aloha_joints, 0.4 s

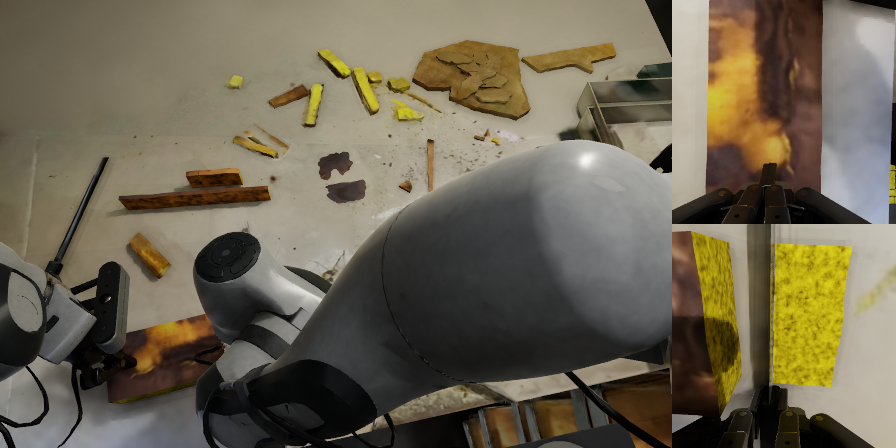R joints 33 22 21 -134 9 148 41, 250 112 15, -22 4 -97, 6 -100 -5, 17. L joints 20 -3 -11 -159 -14 141 106, 310 325 57, -23 -19 -96, -97 -6 24, 0. Camera 147 21 772, 43 -8 -90, -19 -98 0
[0.343, -0.056, -0.197, -2.779, -0.252, 2.458, 1.850, 0.01, 0.581, 0.387, 0.367, -2.344, 0.158, 2.590, 0.714, 0.19]

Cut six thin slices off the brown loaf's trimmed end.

[0.338, 0.004, -0.199, -2.747, -0.286, 2.477, 1.870, 0.00, 0.548, 0.359, 0.374, -2.386, 0.189, 2.600, 0.679, 0.00]
